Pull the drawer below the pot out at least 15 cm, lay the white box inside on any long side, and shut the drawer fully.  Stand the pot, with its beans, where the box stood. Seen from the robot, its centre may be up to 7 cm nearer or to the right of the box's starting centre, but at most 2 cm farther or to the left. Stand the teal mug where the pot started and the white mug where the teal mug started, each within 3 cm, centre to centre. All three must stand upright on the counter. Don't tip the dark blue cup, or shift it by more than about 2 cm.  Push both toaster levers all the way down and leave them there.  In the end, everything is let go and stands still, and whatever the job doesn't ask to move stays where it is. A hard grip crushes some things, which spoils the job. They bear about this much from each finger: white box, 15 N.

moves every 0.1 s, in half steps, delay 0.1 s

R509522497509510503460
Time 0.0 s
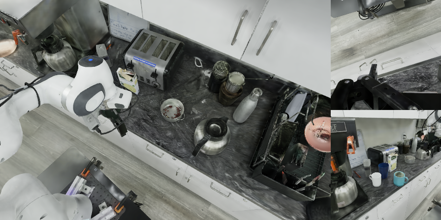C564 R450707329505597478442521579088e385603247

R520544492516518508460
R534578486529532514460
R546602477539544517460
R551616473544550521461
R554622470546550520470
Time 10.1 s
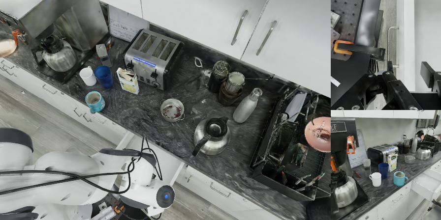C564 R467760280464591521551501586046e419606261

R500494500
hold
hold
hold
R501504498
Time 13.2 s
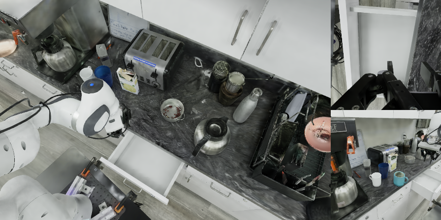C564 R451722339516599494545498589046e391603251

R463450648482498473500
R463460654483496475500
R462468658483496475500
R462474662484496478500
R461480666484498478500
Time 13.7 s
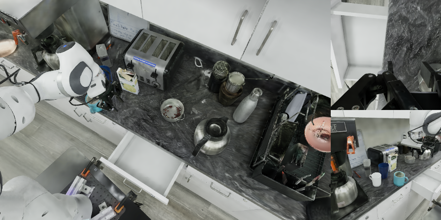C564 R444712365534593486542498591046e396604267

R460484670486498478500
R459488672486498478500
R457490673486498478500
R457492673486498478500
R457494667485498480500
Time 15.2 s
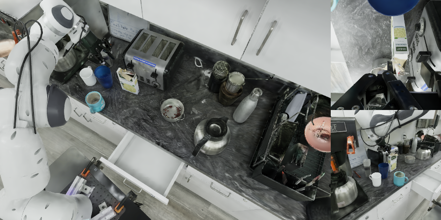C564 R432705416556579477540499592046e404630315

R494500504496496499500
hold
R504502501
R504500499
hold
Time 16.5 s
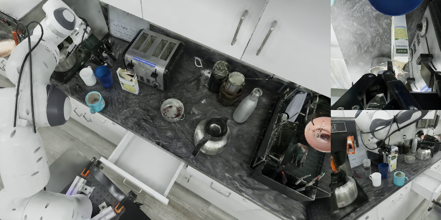C564 R436710415557578475539502592046e404631316

R545564479
R536556480
R532552481
R529550482
R529548482506502500500
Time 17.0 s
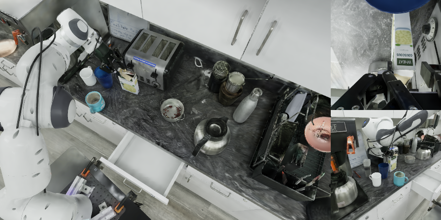C564 R444721412557578474538503593046e407632315

R520534485506502500477
R511522491506502500477
R504514495507502498481
R499510497509502499491
R499510497509502499500
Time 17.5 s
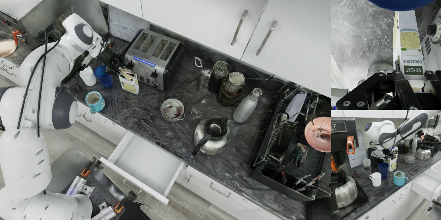C564 R447724411557578474538504592023e408631315

R497510497508502501500
R498508493
R498504493
R500500494
R500498494
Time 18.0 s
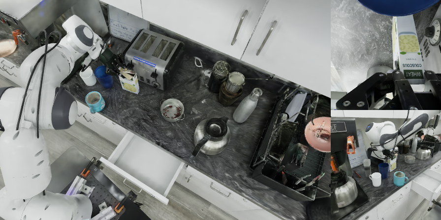C564 R447725411557579476539500592024e409631314

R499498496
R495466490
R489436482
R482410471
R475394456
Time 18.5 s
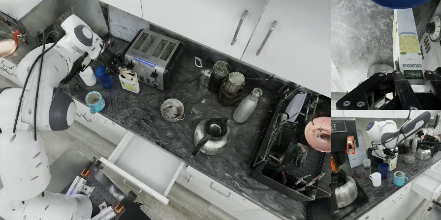C564 R447720410558579478539498592024e408628312

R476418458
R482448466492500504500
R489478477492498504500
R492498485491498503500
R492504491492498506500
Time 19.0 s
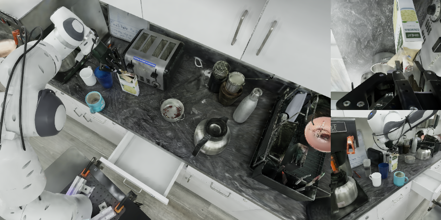C564 R445710406558578478539496592023e406622306

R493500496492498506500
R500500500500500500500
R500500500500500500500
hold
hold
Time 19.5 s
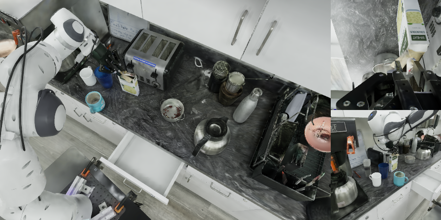C564 R444711405558578477538499592023e406622306

R501500503500500500528
R501500503500500500528
R501500503500500500525
R501500503500500500516
R501500503500500500507
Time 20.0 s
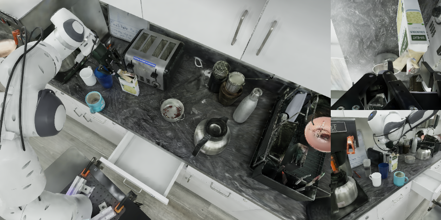C564 R444711405558578477538499592052e406622306

hold
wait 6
R478494520
R459490539500502500500
R449492551500504500500
R446500554497506501500
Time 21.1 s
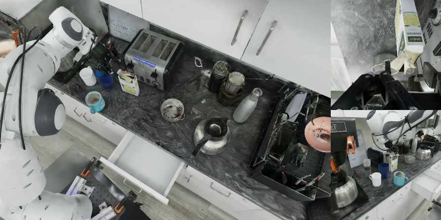C564 R441709408558579478538498593052e405623307

R475522536497508501500
R506542519497508501500
R530554504498508499500
R540558494500506500500
R538556494
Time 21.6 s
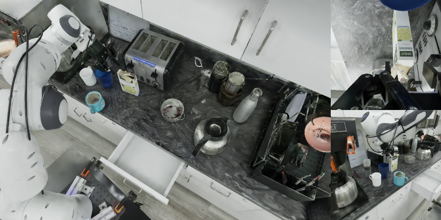C564 R440714411557578475540501592052e404627312

R537556491
R534552486
R532550485
R523536489505502497471
R513524492505502497471
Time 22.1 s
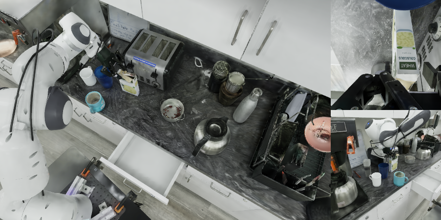C564 R446722409556579474540502592049e406629313

R508514496505502497475
R504508499505502497484
R504506499506502496494
R504506499506502496500
R504506499
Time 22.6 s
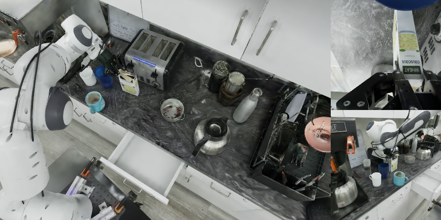C564 R446723409556579475540501591023e407629313

R503506497
R503504497
hold
hold
hold
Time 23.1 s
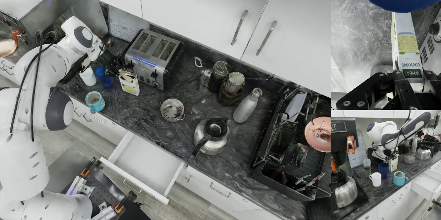C564 R447725409557579476541499591023e407628313

R495466490
R489434482
R483408469
R477390456
R479416457
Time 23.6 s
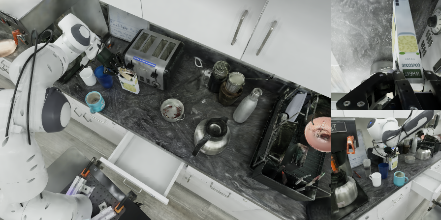C564 R446716407558578478541495591023e406625309

R480448464494500504500
R485478474492500506500
R491494482491500508500
R492500487491500508500
R492498491491500508500
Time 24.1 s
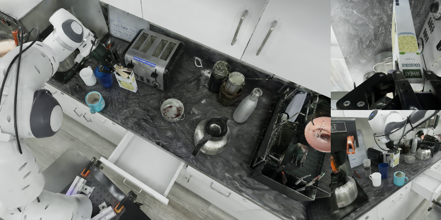C564 R444710404558578478541496591023e405620304

R494494494494500504500
R496492499
R499490504
R501492504
R501496504
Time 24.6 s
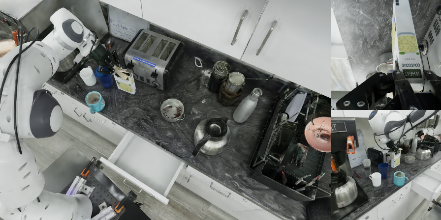C564 R444709403557579476540499591023e405620304

hold
hold
hold
hold
R497502503
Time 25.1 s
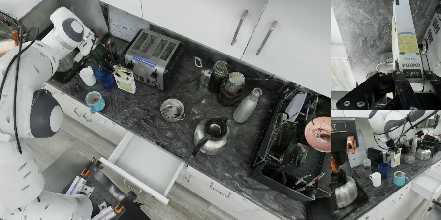C564 R444709403557579476540499591023e405620304

hold
hold
hold
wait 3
R511506474505502510500
R518508445510502520500
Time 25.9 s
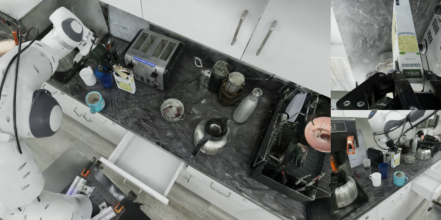C564 R443709403556579476541499591023e405619303

R523506438511502523500
R532502418515500526500
R530500403518498527500
R527502393520498530500
R527502382520498530500
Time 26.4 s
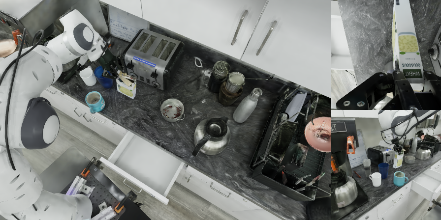C564 R449711393541589480544500590023e406614293

R524504377521498530500
R524506379521498530500
R522506379521498530500
R521506380521498530500
R522506383522500528500
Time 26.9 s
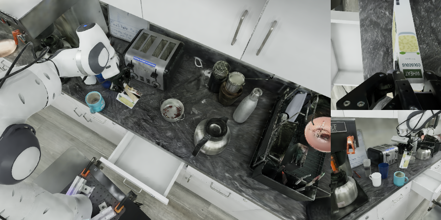C564 R455713375520597489546501589023e405606277

R522508385522500528500
R522508385523500527500
R520508389523500527500
R522508389523500527500
R522508391523502527500
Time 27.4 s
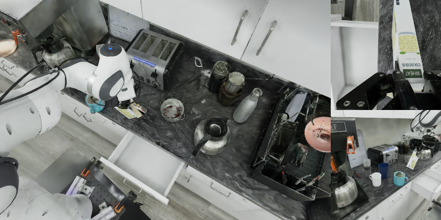C564 R460714357498600500547501588023e402603264

R523510394523502527500
R521510393521502526500
R520510391520502528500
R517508392518502529500
R515514393519502532500
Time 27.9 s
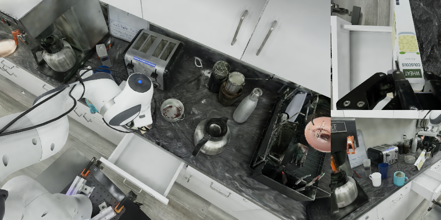C564 R467716340479597512549500587023e402603256

R514520395519502532500
R510522408518502529500
R509538417519502532500
R508556425518502534500
R506560437515502530500
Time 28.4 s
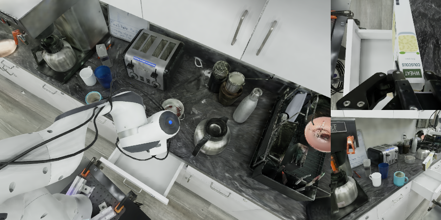C564 R470719324460588525550498586023e406603255

R508576446513500530500
R506584456515500530500
R506588462515500530500
R508596465513500530500
R508602469513500530500
